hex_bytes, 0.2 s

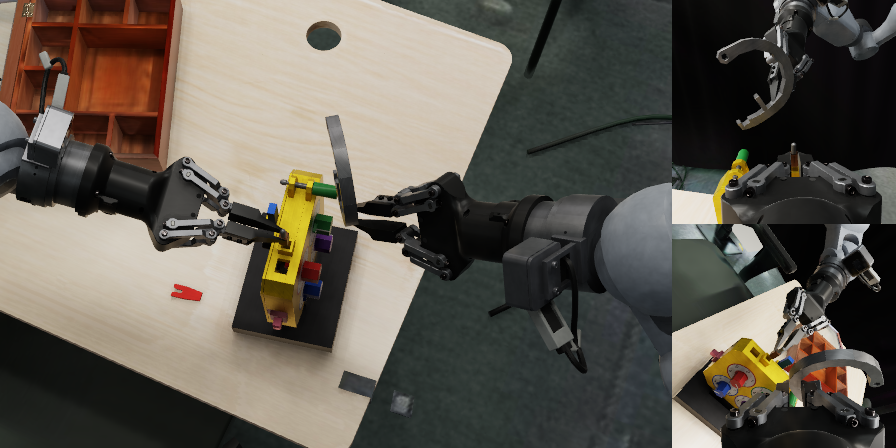R 19 754 327, -77 54 34, -16 -69 71, 13. L -58 802 325, 94 26 -20, -21 0 -98, 8. Camera 1015, 0 92 39, 100 0 0

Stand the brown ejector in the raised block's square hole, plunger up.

800800800800800800FFF7E380F822800800800FFF
